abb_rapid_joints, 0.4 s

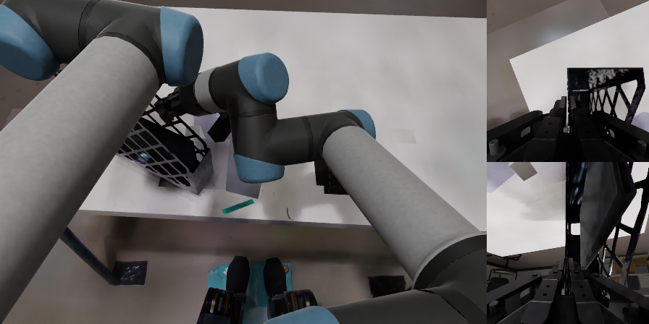R joints -166 -48 77 -157 -51 -219, 727 232 198, 31 72 -62, -92 40 0, 4. L joints -190 -67 75 -103 -68 -76, 700 350 284, 15 34 -93, 92 -40 0, 4. Camera 236 27 762, 54 5 -84, 8 -100 0
T_ROB_R: MoveAbsJ [-165.7,-47.8,77.2,-157.0,-51.4,-218.6], vmax, fine, tool0;
T_ROB_R: g_MoveTo 3.6;
T_ROB_L: MoveAbsJ [-190.5,-67.3,75.1,-102.7,-68.5,-76.1], vmax, fine, tool0;
T_ROB_L: g_MoveTo 3.7;

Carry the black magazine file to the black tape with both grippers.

T_ROB_R: MoveAbsJ [-168.8,-54.1,84.5,-161.3,-55.0,-213.4], vmax, fine, tool0;
T_ROB_R: g_MoveTo 0.3;
T_ROB_L: MoveAbsJ [-194.6,-67.0,71.4,-101.2,-69.1,-71.6], vmax, fine, tool0;
T_ROB_L: g_MoveTo 0.0;
